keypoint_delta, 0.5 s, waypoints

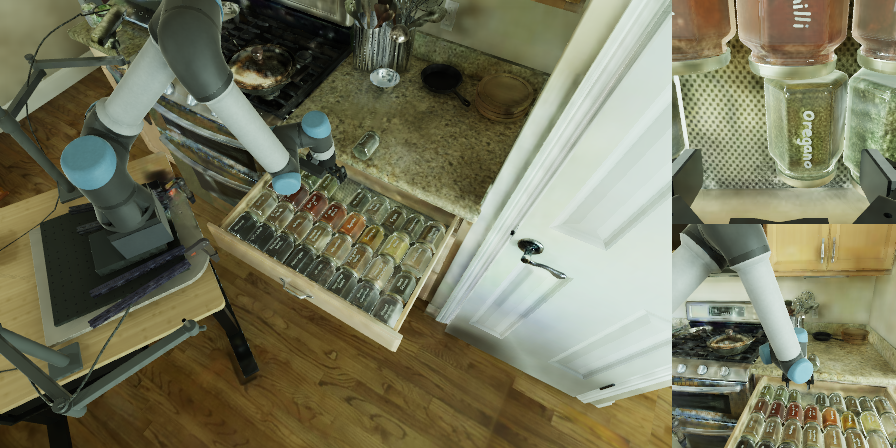R -32 1053 861, 10 98 15, -84 0 54, 85. Camera 1017, -1 84 53, 100 1 0

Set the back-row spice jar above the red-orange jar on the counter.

R508566509502500496494499501
